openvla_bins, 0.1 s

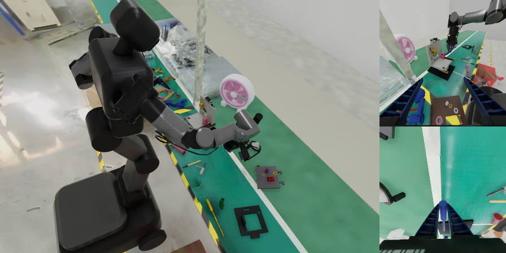R 217 124 1307, -13 50 86, -90 31 -31, 19. L -153 -194 1400, 83 54 -12, -49 62 -62, 101. Camera 1081, 1 -69 -73

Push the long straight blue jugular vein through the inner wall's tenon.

125 122 133 128 125 125 0 128 128 128 128 128 128 255
